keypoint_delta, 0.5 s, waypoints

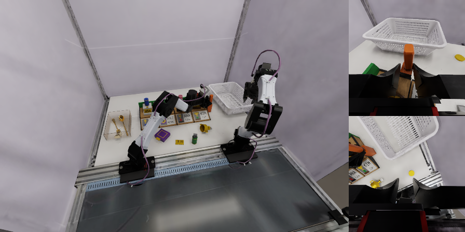R 462 528 714, 16 82 54, 96 0 -28, 44. L 268 659 880, 90 5 44, 44 -1 -90, 38. Camera 756, 0 68 74, 100 0 0

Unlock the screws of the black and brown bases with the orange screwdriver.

R500500500495500501504500499 L469486484503487497499485505
